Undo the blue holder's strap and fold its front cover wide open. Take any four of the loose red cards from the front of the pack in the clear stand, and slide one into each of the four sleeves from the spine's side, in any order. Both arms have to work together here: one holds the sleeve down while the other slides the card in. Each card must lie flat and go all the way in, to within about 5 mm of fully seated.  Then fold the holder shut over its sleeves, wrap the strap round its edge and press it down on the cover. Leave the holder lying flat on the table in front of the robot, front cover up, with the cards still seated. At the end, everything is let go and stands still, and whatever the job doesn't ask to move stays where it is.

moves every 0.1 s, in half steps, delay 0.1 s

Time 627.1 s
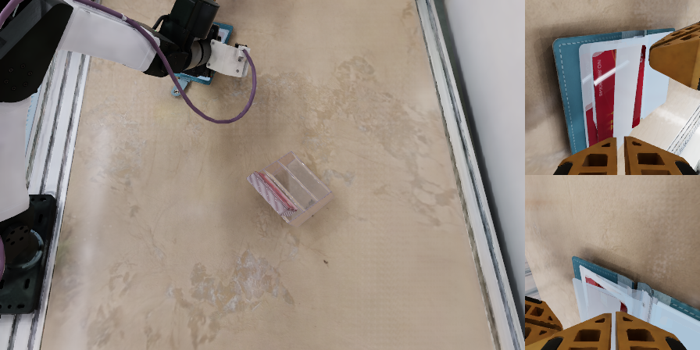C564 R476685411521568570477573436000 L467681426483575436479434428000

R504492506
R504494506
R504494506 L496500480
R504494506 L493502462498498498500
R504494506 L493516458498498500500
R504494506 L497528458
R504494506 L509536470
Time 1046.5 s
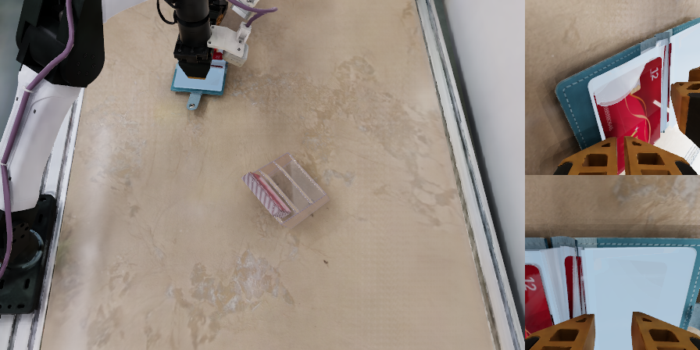C564 R470689396498600492491491401020 L469688416484575436480434427000

R504504500 L475572546536504509500
R504504500 L477570546536504509500
R506504500 L479570546536504509500
R504504500 L479570546536504509500
R504504500 L477572546536504509500
R504504500 L475572546536504509500
R508502494 L475572546536504509500
R510500488498500496500 L477572546536504509500
R508498482 L479570546536504509500
R506498478 L479570546536504509500
R505496472494500496500 L477572546536504509500
R501496466492500498500 L475572546536504509500
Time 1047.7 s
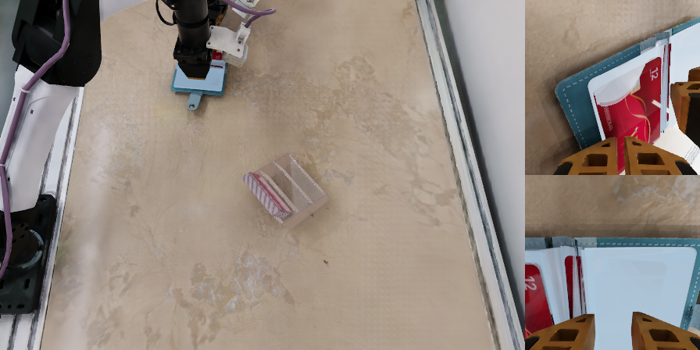C564 R470689396500600493491493401020 L469688416484575436480434427000

R501496460490500498500 L475572546536504509500
R499494454490500500500 L479570546536504509500
R499494454488500500500 L479570546536504509500
R497494450484500502500 L477572546536504509500
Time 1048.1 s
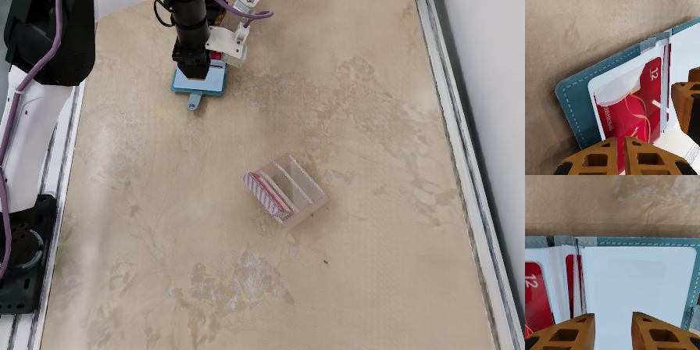C564 R470689396501600496491496400020 L469688416484575436480434427000

R495494444482500504500 L475572546536504509500
R495494442482500504500 L475572546536504509500
R495494442482500504500 L479570546536504509500
R497494446482500504500 L479570546536504509500
